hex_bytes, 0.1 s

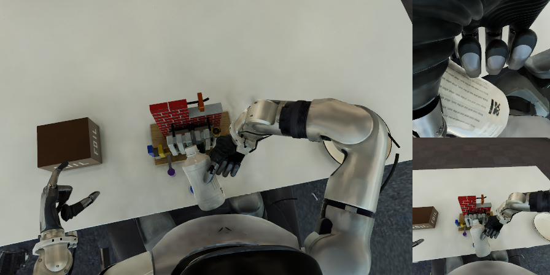R 3 596 79, -52 8 -85, 14 -97 -18, 58, tips -11 -58 140, -12 -131 137, 3 -76 82, 19 -75 79, 34 -83 75. L -271 589 71, 53 56 64, -70 -14 70, 79, tips -18 52 135, -18 147 127, 1 81 78, 15 83 79, 31 83 74. Camera 718, 0 96 28, 100 0 0

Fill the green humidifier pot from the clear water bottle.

8008208157827C78907988008008008008008008008008008008008008008008008008008008008008000A3800800800800800800800800800800800800800800800
